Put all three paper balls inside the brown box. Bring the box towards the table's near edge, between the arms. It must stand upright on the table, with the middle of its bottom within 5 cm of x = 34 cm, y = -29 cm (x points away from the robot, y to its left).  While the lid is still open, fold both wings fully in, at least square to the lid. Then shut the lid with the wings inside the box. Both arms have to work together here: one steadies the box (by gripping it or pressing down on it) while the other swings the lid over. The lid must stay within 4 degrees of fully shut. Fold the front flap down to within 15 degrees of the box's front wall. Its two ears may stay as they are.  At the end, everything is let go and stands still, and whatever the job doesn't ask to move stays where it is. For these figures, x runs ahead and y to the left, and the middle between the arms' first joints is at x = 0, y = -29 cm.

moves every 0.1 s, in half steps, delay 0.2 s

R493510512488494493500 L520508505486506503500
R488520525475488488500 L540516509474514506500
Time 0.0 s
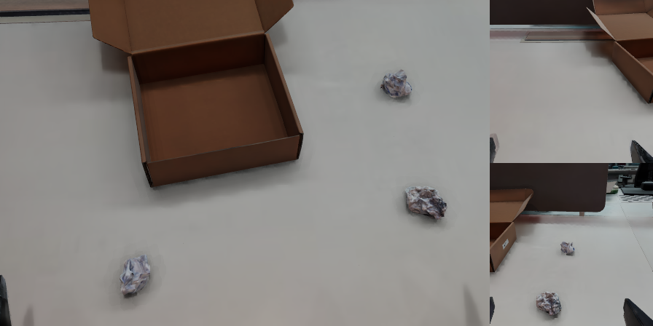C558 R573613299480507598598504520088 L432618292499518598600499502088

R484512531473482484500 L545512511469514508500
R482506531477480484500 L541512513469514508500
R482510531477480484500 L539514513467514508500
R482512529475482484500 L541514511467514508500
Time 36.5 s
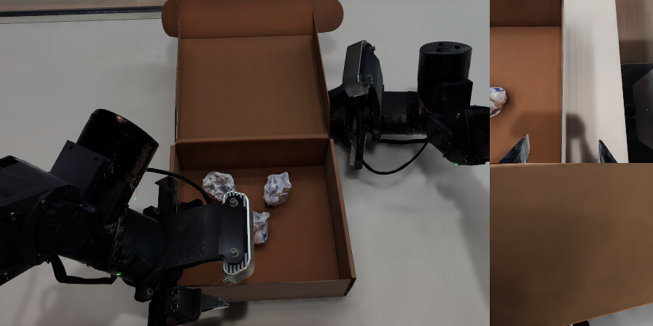C558 R520644361404522520521502598017 L496631295563578502504499400044

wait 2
R500500500500500500494 L506520500500500500494
R500498500500500500494 L514540503500500500494
R500498500500500500492 L516554501498502502488
R502498500500500500493 L518556501500502502488
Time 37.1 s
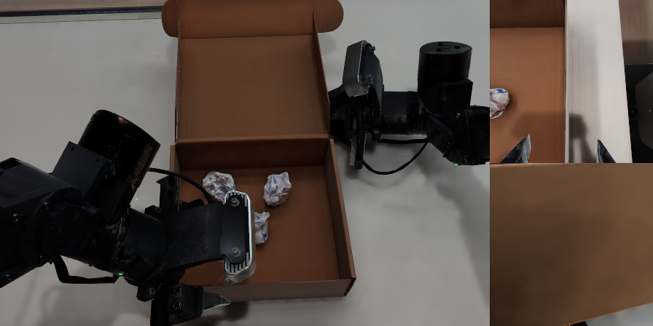C558 R520644361404522520521502598012 L497634295563578502504500400039

R502498500500500502495 L512534501500500500488
L504514500500500500488
L500502502500500500488
R502500496 L498504500498500500488
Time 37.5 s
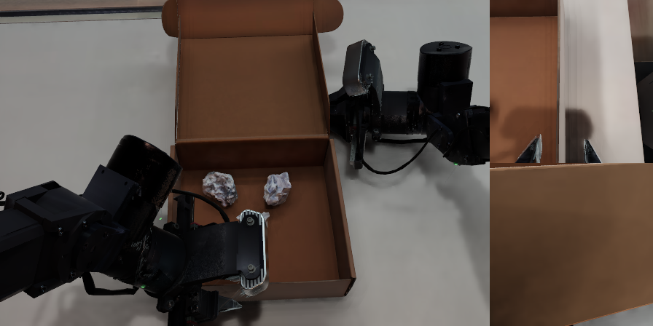C558 R520644361404521520521502598000 L500640296562578502503500400021

L498504500500500500491
L500502500500500500493
L500502498500500500495
R502496500502500502500
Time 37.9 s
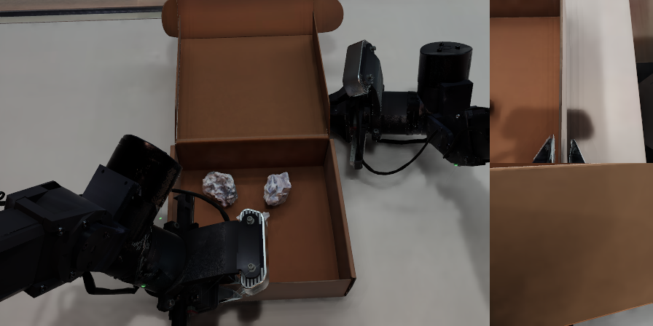C558 R520644361404521520521503598000 L499640296562578502503500400004

R502468500502496506500
R502438498503492512500 L500504498
R502416494505486514500 L500504498
R501408490507482516500 L500504498
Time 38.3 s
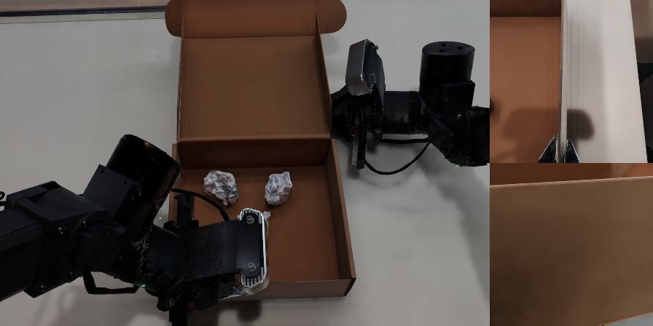C558 R520641361403518518519504598000 L500640296562578502503500400002

R498408472505478516500 L496504494496500502504
R499412458505476516500 L496506494
R499428448505482510500 L496506494
R497446448504490506500 L496504494
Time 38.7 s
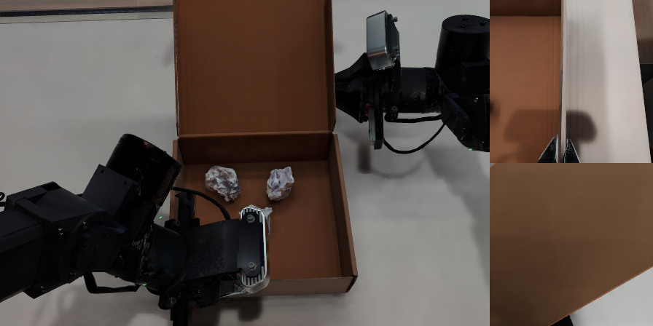C558 R521626358401508509509504600000 L500640296563578503503501400002

R495460458502494502500 L496504496
R494472464
R494482466
R496488470
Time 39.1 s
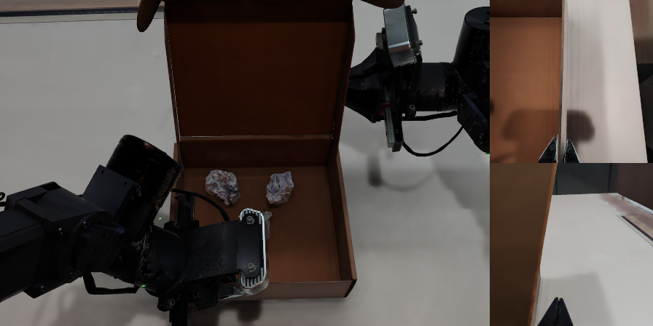C558 R522619350400506505505503600000 L500640296563578502503500400002

R496488476
R495488478
R495490480
R495490482
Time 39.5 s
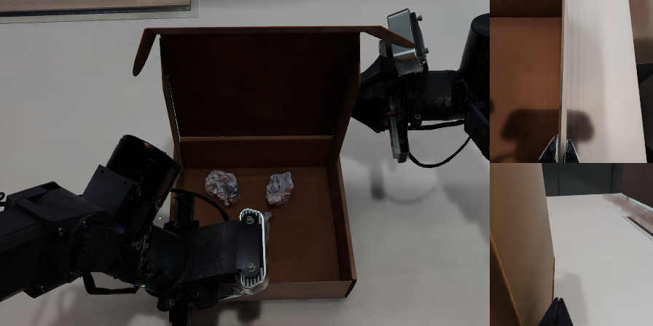C558 R522618346400506505505504600000 L500640296563578502503500400002

R495492488
R494494496
R496494504
R496494504
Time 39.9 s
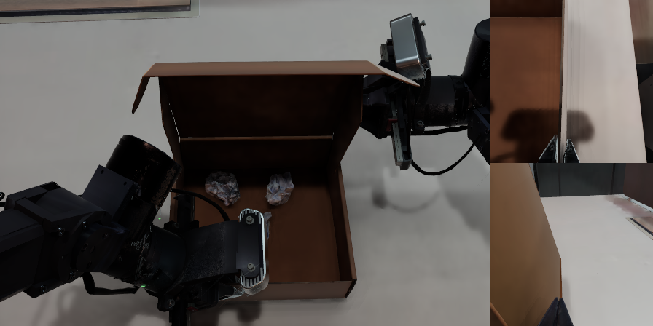C558 R522617344400506504505504600000 L500640296563578502503500400002

R496498502
hold
hold
hold
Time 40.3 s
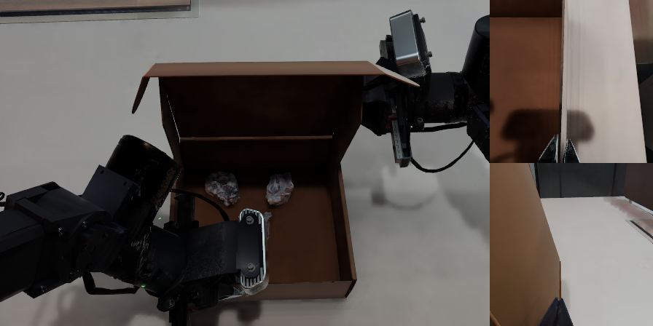C558 R521616344400506504504502600000 L500640296563578502503500400002

hold
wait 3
L498498500500500500514
L496496502500500500511
L486468505503496484507
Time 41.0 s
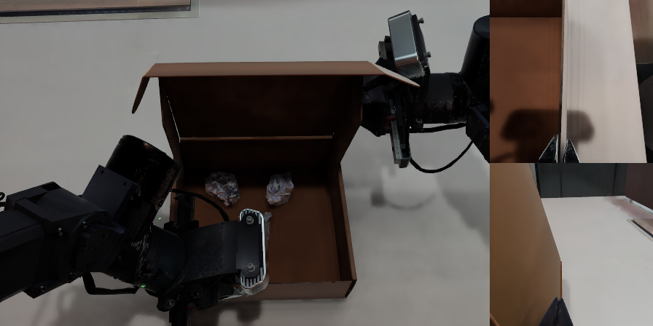C558 R521616344400506503504503600000 L499641295562579501503499400006

L483432515511494463500
L477422516511492453500
L479424521515494449500
L472438526517494451500
